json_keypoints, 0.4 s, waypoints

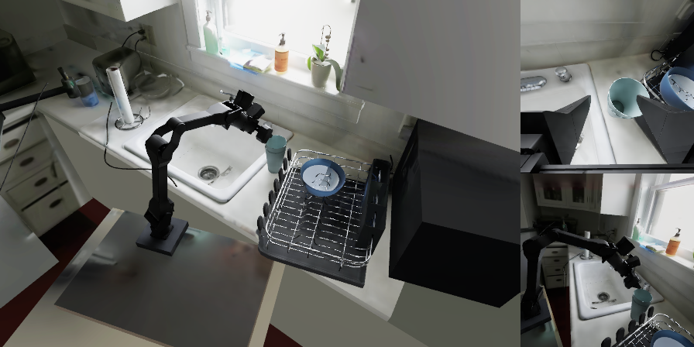R 435 -265 198, 57 -49 -66, -58 -81 11, 69. Camera -546 -543 1000, 67 20 -71, 29 -96 0
{"arm": {"points": [366.8, -206.1, 277.3, 460.6, -228.7, 193.1, 409.2, -301.1, 202.5]}}

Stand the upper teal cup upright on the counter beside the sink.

{"arm": {"points": [376.7, -213.2, 265.1, 467.0, -241.1, 181.7, 422.3, -303.9, 190.2]}}
